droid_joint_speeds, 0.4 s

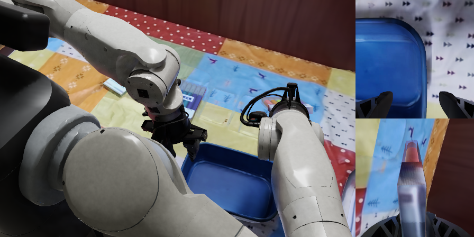R joints -148 -15 129 -124 -25 13 24, 441 -357 171, 81 8 -58, 54 25 80, 17. L joints 8 -86 7 -103 8 16 -72, 248 -165 112, 1 -21 -98, -9 97 -21, 44. Camera -168 -356 830, 55 27 -79, 44 -90 0

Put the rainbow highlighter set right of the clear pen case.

[-0.18, 1.12, -0.36, 0.27, 1.42, 1.18, -1.15, 1.00, -0.07, -0.01, 0.03, 0.00, -0.05, 0.00, 0.06, 0.45]
